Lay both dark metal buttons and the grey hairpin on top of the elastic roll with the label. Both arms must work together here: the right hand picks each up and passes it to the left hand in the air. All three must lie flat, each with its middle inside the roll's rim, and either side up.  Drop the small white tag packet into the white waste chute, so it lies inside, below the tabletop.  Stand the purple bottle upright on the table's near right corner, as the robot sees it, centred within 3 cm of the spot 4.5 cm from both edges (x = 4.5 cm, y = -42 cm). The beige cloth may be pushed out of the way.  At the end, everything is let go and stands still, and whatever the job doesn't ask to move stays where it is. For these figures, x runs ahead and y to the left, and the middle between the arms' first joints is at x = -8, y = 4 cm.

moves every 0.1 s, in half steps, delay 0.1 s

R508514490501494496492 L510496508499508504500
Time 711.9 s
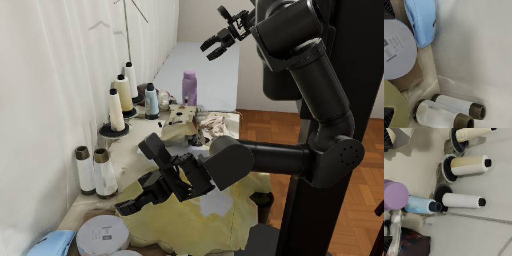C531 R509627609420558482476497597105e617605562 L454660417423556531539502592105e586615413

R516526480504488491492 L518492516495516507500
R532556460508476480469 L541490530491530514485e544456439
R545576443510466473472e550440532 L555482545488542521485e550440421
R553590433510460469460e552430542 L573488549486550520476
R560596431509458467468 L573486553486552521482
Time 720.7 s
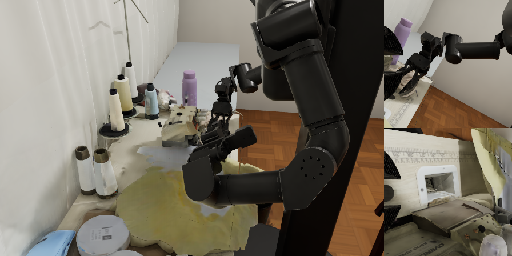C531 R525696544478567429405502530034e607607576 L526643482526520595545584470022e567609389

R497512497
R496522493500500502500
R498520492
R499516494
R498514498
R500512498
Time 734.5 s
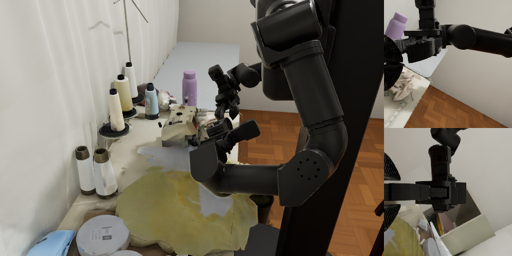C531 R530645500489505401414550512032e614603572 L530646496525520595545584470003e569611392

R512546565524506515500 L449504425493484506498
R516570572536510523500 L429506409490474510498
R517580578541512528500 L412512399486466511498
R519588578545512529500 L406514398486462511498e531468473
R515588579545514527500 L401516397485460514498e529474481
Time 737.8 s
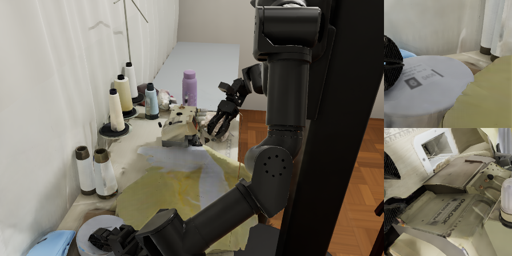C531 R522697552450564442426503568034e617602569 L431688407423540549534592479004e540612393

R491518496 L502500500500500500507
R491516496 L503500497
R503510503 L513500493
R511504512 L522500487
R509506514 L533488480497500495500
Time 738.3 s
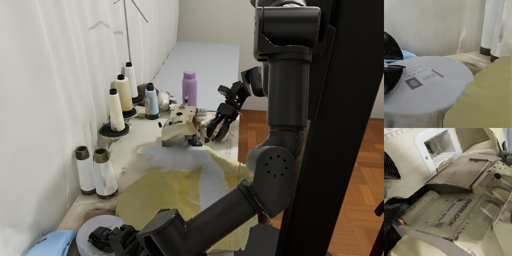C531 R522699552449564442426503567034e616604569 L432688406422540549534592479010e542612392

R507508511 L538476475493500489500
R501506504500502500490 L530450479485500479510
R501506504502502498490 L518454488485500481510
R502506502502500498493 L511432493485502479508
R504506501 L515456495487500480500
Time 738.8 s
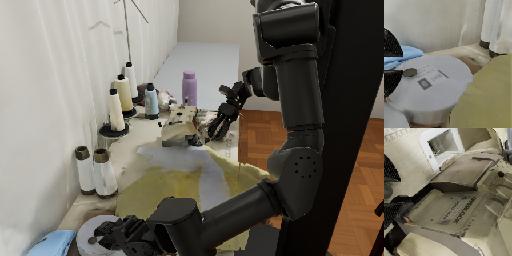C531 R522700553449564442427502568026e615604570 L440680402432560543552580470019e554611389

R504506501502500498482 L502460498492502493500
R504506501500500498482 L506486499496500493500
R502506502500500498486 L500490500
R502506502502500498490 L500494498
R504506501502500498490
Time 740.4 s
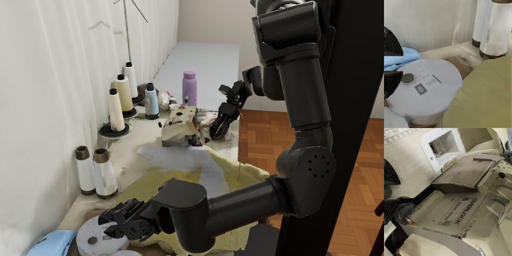C531 R524699553450564442426504568018e617603570 L444672405436562545553579468020e560610388

R524430452476482503490 L583456578521518501505
R535422429466474504490 L588456581521518501505
R540422415462470504490 L588454583521520501506
R543420408462468504490 L588454581521520501500
R529416408461472499490 L588454581521520501500
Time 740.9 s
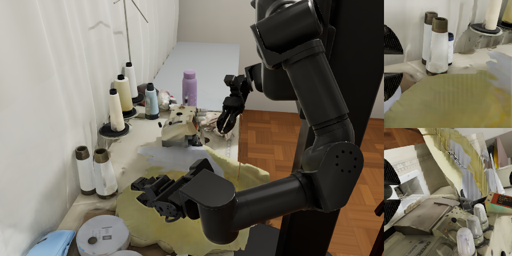C531 R532681538462545419415518549018e619599573 L464659426444550566546585475025e573608389

R514412409461476492490 L588456583520520500500
R494406409464480487490 L591464584518526496500
R481402408465482481490 L595474587517532492500
R478402409467482483490 L598484589516538488500e495476466
R478406411468482485490e474526494 L598488591513542487500e479478462
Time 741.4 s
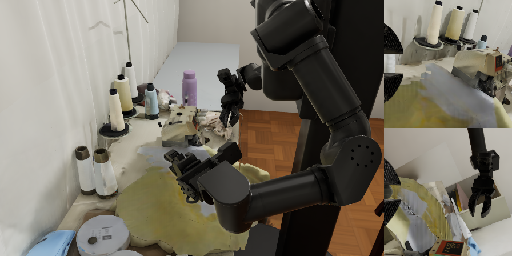C531 R534659515482519403412542524018e616600576 L487649447463538585544588480026e580605388

R482426420477488491490e482524484 L600488590513544485500
R482444428487494497490 L600488590513544485500
R489464451494498499490 L598488591513544487500
R491476469 L598486591515544486500
R495488487 L593486588513540487495
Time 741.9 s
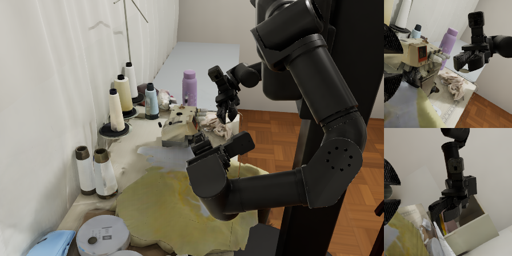C531 R531646499490506401415551512018e613604574 L511645470502529596545585474026e572602382

R497492495 L586490583512536489495
R498496498 L562496574508524492500
R498496498 L539502565505514495500e478520519
R498496498 L520506545503506497500e489512513
R498496498 L511504530
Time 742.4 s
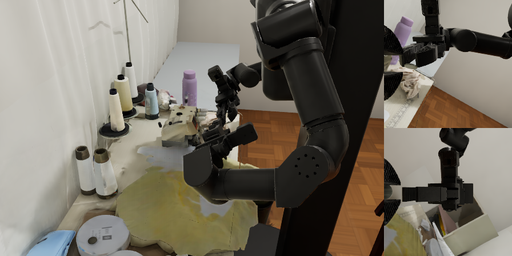C531 R530645498490506401415551512018e613604573 L527644488525521595546584470022e565607385

L503504514
L501502506
hold
hold
R500500502488506501490 L505506513
R501500504476514503490 L510508525
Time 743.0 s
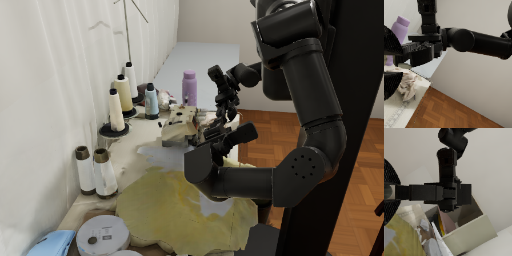C531 R530645498489504401414550511018e613604572 L528645491525520595546584470022e564608386

R503508503473516500490 L511506530
R505508503475516499490 L510508528
R502506502485510499490 L507506523
R502506502 L503504516
R500502502506496499490 L502502508
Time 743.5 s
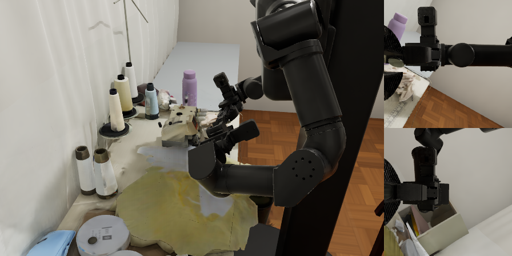C531 R530645498479487403414550512018e615606565 L531647497525520595546584470022e566610390

R500502500514492497490e495490534
R500500500518490498490e493488541 L500502502498500500488
R502498500516488498490 L500502500498500500488
R502498500510492500490 L502502500500500500481
L502502500500500500487
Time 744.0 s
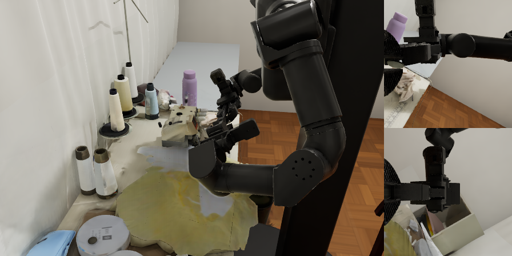C531 R530645498486498401415551511018e614605571 L531646497525520595546584470011e566611390

L502506498498502500494
L502506498498502500494
L502506498498500500494
L502504498
L502504500
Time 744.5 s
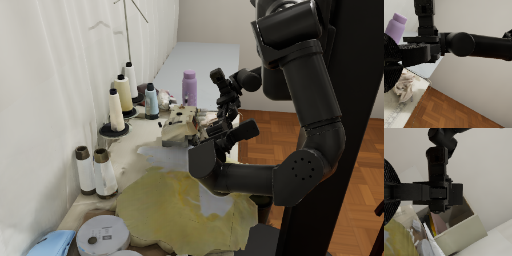C531 R531645498487499401414550511018e614604571 L531646497525520595545584470007e566611391

R498498500 L502504500
R498498500 L502504500
L500504498
R498498500498502500508 L500506498
L502506500
L502506500
L502506498
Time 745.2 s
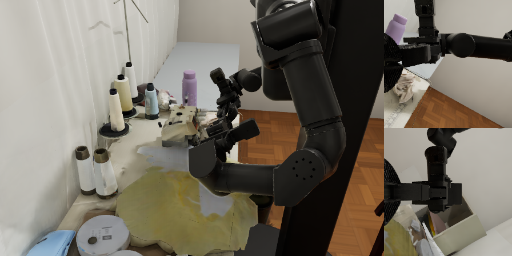C531 R530645498486499401414550511019e614604571 L531646498525520595545584471007e566611391

L502506498
R501500506500500500516 L501506496
R500500510500500500516 L501506494
R508514529506500501512 L488496476500498500495
R514526546513500503500 L476490458500494502495
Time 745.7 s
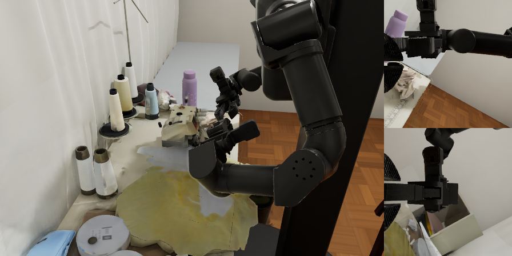C531 R530644500485498401413548512033e615603572 L531647495525521594545584469006e567609389

R520554563527504510500 L445496428495482507495
R522574571541506518500 L425498412492472510495
R525588574548508522500 L408504402489466513495
R525592576550508524500 L400506399489462513495
R527592576550508524500 L395508396489460513495
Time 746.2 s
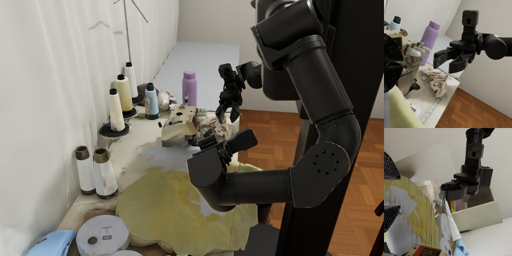C531 R532658516478523405408527528034e618598575 L515648476504529596545585472006e571604383

R528590578550508524500 L397508396487458515495
R535576584549494516500 L397508396487458515495
R543562593546484506500 L397506396489458515495
R542544605547470500494e495474544 L393510399487460513495
R549536608548462493494e487472554 L394514403487460513495e504508509
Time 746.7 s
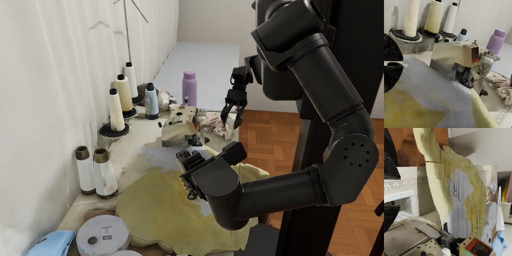C531 R539675537476556421404498528033e622592578 L489652450468539586544587477006e578601383

R543528611548460493492 L391526414487462513495
R549528610545460492495 L391540424485466514495
R548530606543462492494 L386546431483466514495
R545532603544462494495 L385548434482466512495
R537540574532472495500 L391550442486470511495
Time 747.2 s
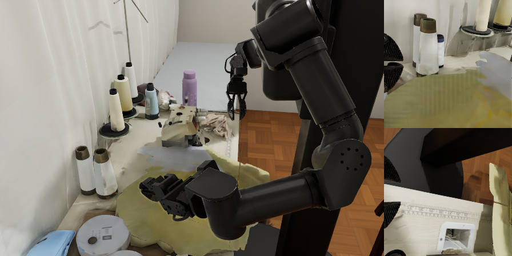C531 R550682563503584445400498492024e618586590 L463664428439547564542587475006e575607389

R527550545521482495500 L395552450489472513495
R518558518511492495500 L416560474495480513495
R510554500 L438566496501488514495
R508538498 L459566509507494511495
R509524502 L471558515508498508495
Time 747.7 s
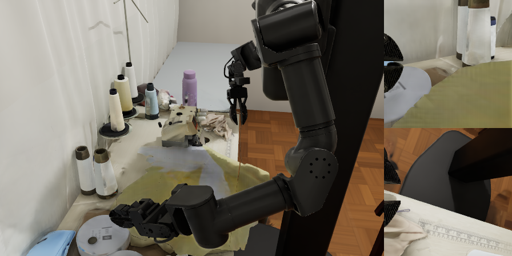C531 R553692570509590457402501481022e614586593 L443681419424544548537590476006e563614396

R507514505 L482540512505500505495
R507508505 L487524507
R507506505 L489510505
R507506505 L492508502
R507506505 L498506502
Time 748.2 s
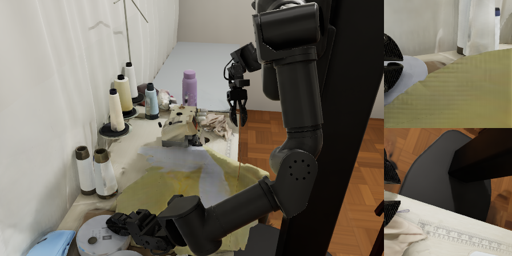C531 R553694570509590457402501481021e613587593 L440688421423540549534592479006e556616398

R507506505 L502506502
R507504503 L502506502
R505504503 L502506502
R503502503 L502506502
L502506502
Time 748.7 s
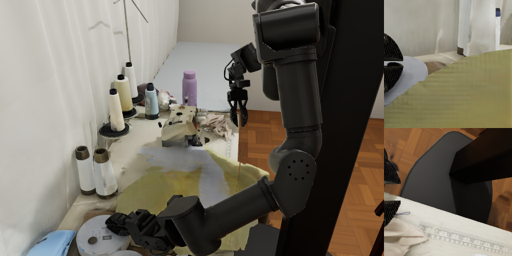C531 R554695570510590457402502481021e613588593 L439688421422540549534592479006e555616398

L502506502
L502506502
R497512503500496500500 L502502502500500500514
R495524505500492500500 L502496502
R486524503500492500500 L504496499
R478518501500494500500 L506498499500500498496
R465508498 L515502495500500498495
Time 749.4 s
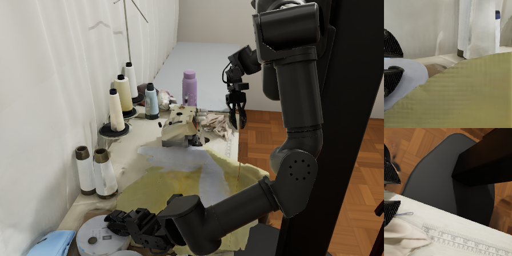C531 R553699571512590458403502477021e609590594 L439687421422540549534592479015e556616397

R460502495 L521500491
R460500495 L527488484500500498500
R466500495 L533480480497500495500
R481498496 L529446481485500479508
R489498498 L521422485478500466508
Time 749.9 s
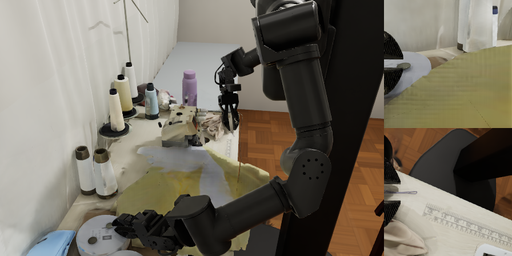C531 R544699571512590458403502476021e604594595 L448686416427551546544586474012e563614395

L505426495486500483507
R502496502 L500452502494500493505
R509492504 L504474501495500489500
R507494503 L496474501
L492484502
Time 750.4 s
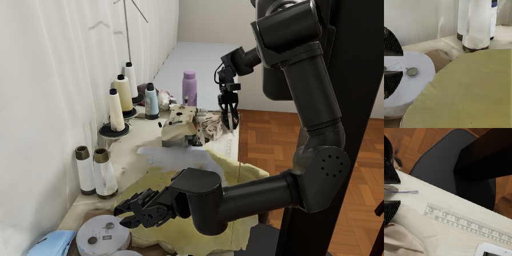C531 R545699571513590458403503476021e604594595 L450676415436565541555576467020e569612394

L497492503
L497494503
L495492503
L495492503
L495494503
L496496501
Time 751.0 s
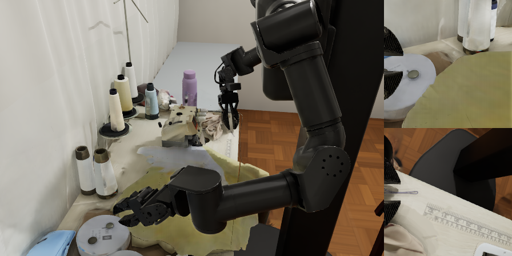C531 R545698571513590458403502476021e604593595 L449675415435564541555576466021e569612393

hold
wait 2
R500502500500500500493
R502506500500500500493
R502510500500500500494
R503510497
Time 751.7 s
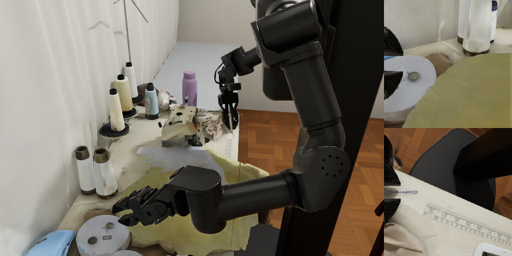C531 R545699571512590458403502476015e604594595 L449674415435564541555577467021e568612393

R502508498
R500508500
R500510500
R502510500
R502510500
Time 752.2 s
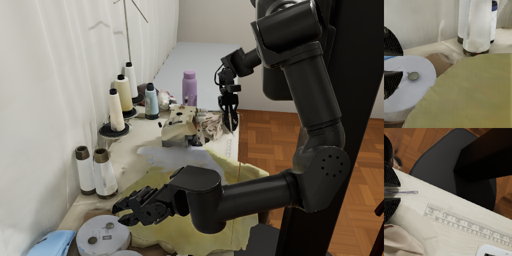C531 R545701571512590458403502476014e603594595 L449674415435564541555577467021e568612393

R500510500
R500500500
R500500500500500500500
R502498500
hold
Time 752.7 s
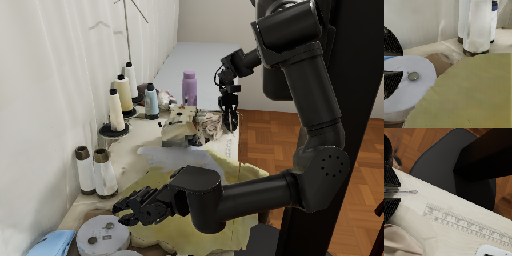C531 R545701570512590458403502475014e603595595 L449674415435564541555577467021e568612393

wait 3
R500502502
R500506502
R500506502500500500491
R500504502500500500491
R502504502500500500494
hold
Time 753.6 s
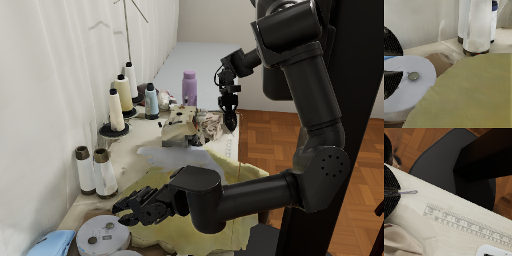C531 R545701571512590457403501475005e603595595 L449674415435564541555577467021e568612393

hold
hold
R502502502502500500506
hold
hold
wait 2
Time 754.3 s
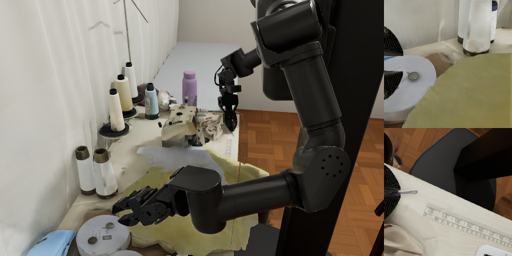C531 R545701571512590458403501475005e603594595 L449674415435564541555577467021e569612393

R500496502 L513490511504504501500
R501488504 L525482521509508502500
R496470491495506497500 L552464540515514503500
R493456479493512497500 L571448554521520501500
R485448444487528495500 L583442561525524501505
R484444411477540491500 L584440563525524503505
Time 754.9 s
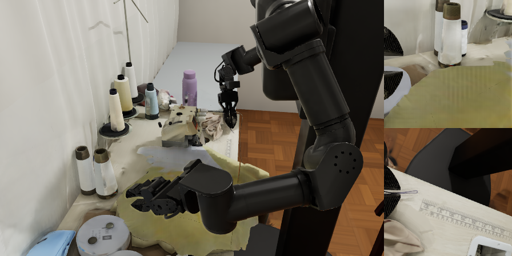C531 R544695568511588454402503482005e606593593 L460665425440556557549582472021e574609391

R482440391473546490500 L586442565525524503507
R479440388473550488500 L587442567523526501500
R478438384471550488500 L589452570515532495500
R478438384471548488500 L591458576510540490500
R480432390472536486500 L592468584502546483500
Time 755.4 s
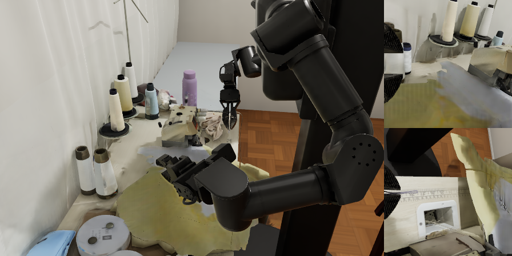C531 R539681542495575434404515524005e618597578 L481650442457543580544587477028e580602385

R478424392472522484500 L595472587496550480500
R475414399469502482500 L596472589496552480500
R474406403469490480500 L596472589496554480500
R471406408471484482500 L596472589496554482495
R473406408469482482500 L596472589496552482495
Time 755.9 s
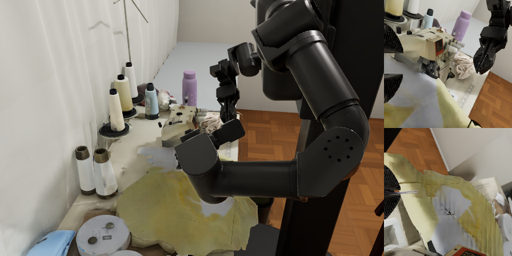C531 R535662517501557418412540526005e616603570 L504643464503548587543578455028e567594374

R475420415477486489500 L589476585496548482494
R479436423484490493500e438528518 L581478580497544484500
R488456439491494498500e457514520 L560492568500530490500
R493476461 L544504558501516496500
R499486476 L525512538500506498500
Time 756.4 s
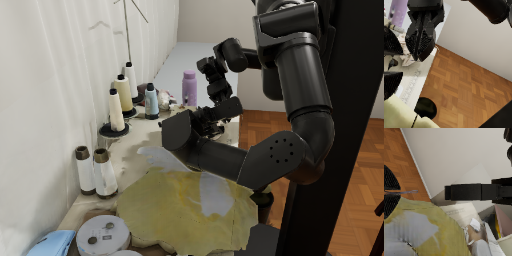C531 R530647499513544411415551513005e603611572 L523639482538548579535572440022e550597374

R500492490 L516508525
R499496496 L507506511
R500496498 L505502505
R500496498
R500496498
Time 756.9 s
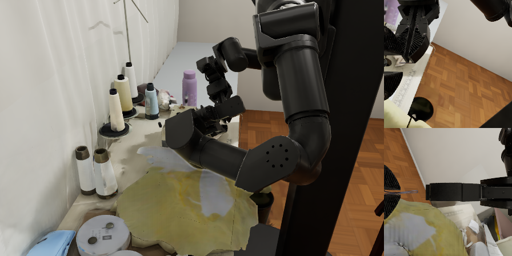C531 R530646497513544411414550512005e602612572 L525641486539548578534572439022e550601377

R500496498
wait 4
L505506515
L510514528
L513514532
L512514526
L505510515
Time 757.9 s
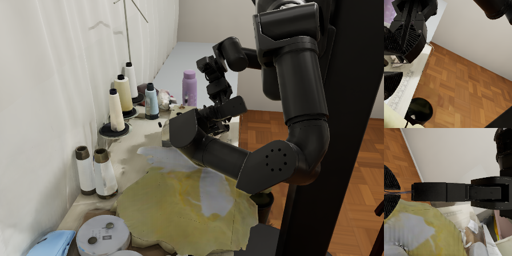C531 R530646497513544411414550512005e602612572 L528643492539548578534572439022e551604380

L502506508
L498504502500500500479
L498504500500500500479
L498502500500500500486
hold
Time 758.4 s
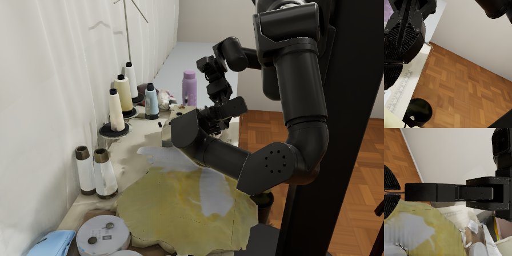C531 R530646497513544411414550512005e602612572 L528644493540548578534572439001e552605382

hold
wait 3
R500500500500500500514
R500500500500500500509
R500500500500500500506
hold
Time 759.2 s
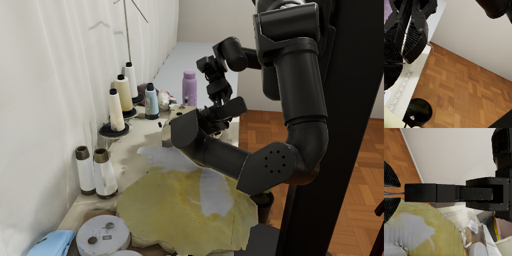C531 R530646497513543411414550512014e602612572 L528644493540548578534572439001e552605382

hold
hold
R499498504500500500520 L499498496
R498496511500500500520 L499498494
R498498535501504506516 L484492475500496502500
R500502555503506512506 L472488457501492504500
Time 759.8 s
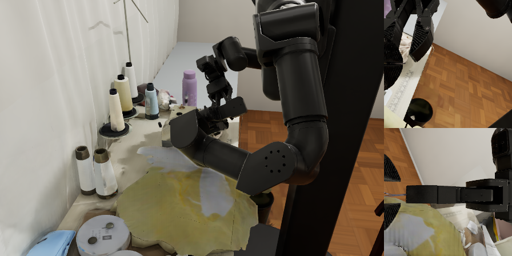C531 R530645498513543411414549511030e603611572 L527644492539548579534572440001e552604381

R511528577507514523500e582442510 L445498428502476510500
R519550592510522535500e609422492 L425508410503464514500
R533572603513526538500 L412522392500456516500
R536578605511528541500 L406526392502452518500
R529574612515532531500 L406528390502450518500
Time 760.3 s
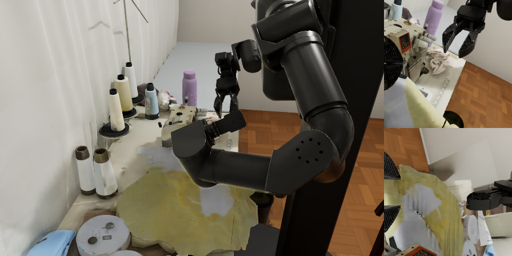C531 R532655520481548414405514529034e623597569 L507645471505547588541579455001e563595374

R520570618519534522500 L406528390502450516500
R497554626528538504488e526466496 L406526392504450518500
R481544633529544485488e519468510 L404526392504450518500
R468530634533540480481 L403530395497454515500
R462528631533540480486 L400534399492458512500
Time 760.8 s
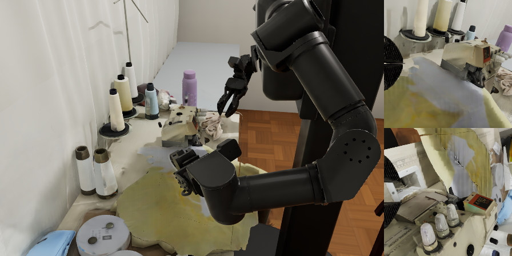C531 R531667548456563435419503558023e630589566 L485651447465543583543586474001e576598379

R441530614525532484488 L395540407483464508500
R427532596518524488493e453540545 L392546411478468503500
R410538584514518491495e431552558 L391544416476472501500
R408544576510514490500 L393548417475472499500
R410548563508510492500 L397550425478474501500
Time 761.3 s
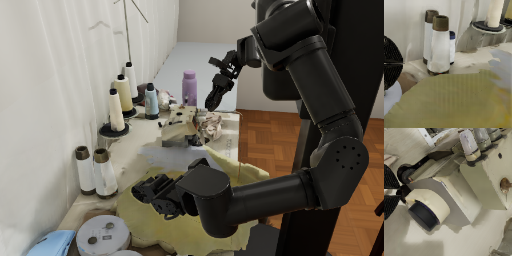C531 R515676573454579459435501576006e621596572 L458663423440554560547584472001e571604383

R416552556509510494500 L403550433480476502500
R443558529505506497500 L426556463489484507500
R463562510 L446560487498492511500e450516513
R484550502 L472554502503498505500e461510509
R492532502 L487540505503500503500
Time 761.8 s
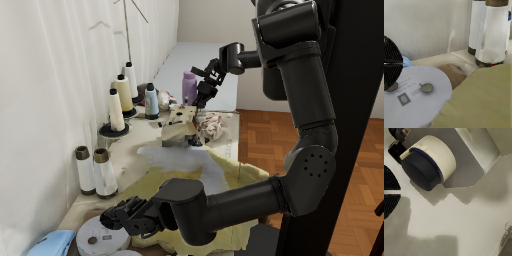C531 R500690581454582465439500579005e605606579 L439677412430556544547583471001e559609387

R497514503 L495518503
R500508502 L500508502
R501504504
R503504503
R501502504
R501502504
R503502503
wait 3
R498512500 L498510502
R498522498 L498520502
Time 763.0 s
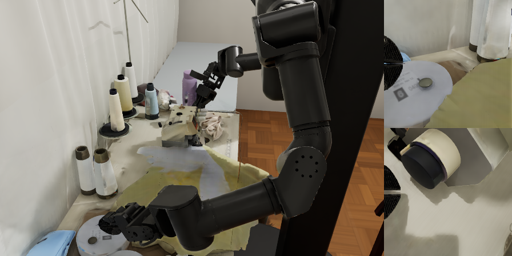C531 R499693582454582466440500580005e603608579 L438681412429554545546584471001e556610388

R499526494 L498530502
R501526494 L497536503
R516518500 L497526503500500500514
R532506507 L498514502500500500506
R539502512 L504504499500500500509
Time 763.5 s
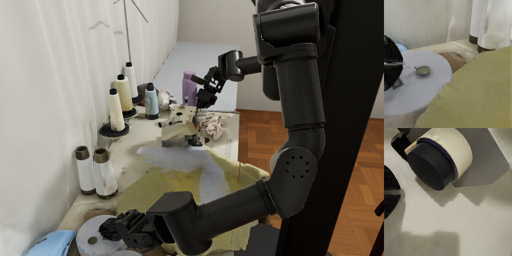C531 R501698582454582465439500579005e603608578 L437687412429554545546584471005e553611389

R538500512 L507502496500500500505
R522498505 L518500490500500500505
R511496502 L527496484
R501482485 L542468468499500496515
R499474476 L550438456497500495515
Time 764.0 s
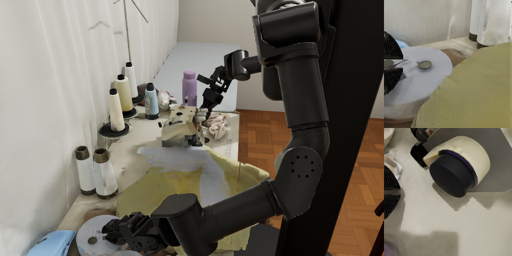C531 R508697583455582466440500580005e608605577 L443685409430555545547583472014e558608386

R510476469498500500525 L551408444492500492534
R522480470500500500525 L555394445492500490527
R524488480500500500540 L546396449492500492534
R516492490500500500529 L543414454492500492522
R505494497500500500519 L525452474495500495514e525464476
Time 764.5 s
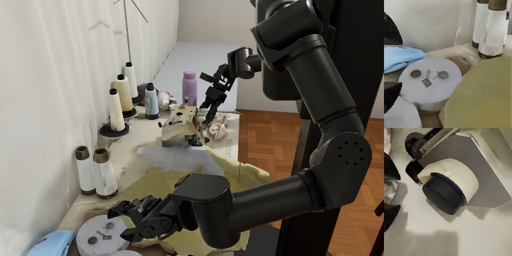C531 R511694578455582466440500580045e613603575 L454662396435563541554577467059e571599378

R500496498500500500507 L508484490498500500505e510480488
hold
L502502502
R498496498
R498496498
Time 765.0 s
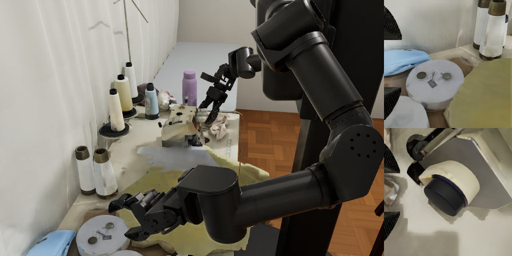C531 R512693578455582466440500580051e613603575 L455659395434564541554577467063e574595376

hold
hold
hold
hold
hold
